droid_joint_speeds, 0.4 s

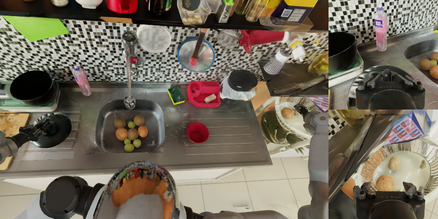R joints 33 20 -66 60 131 -37 36, 655 -702 307, 65 -27 -71, -62 -73 -29, 82. L joints 151 -58 -106 -114 -58 18 43, 268 545 229, 83 -16 -53, -19 -98 0, 17. Camera -2 -3 1113, 50 2 -87, 23 -97 11

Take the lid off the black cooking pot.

[0.00, 0.00, 0.00, 0.00, 0.00, 0.00, 0.00, 0.19, -0.08, 0.01, 0.27, 0.06, 0.13, -0.17, -0.08, 1.00]
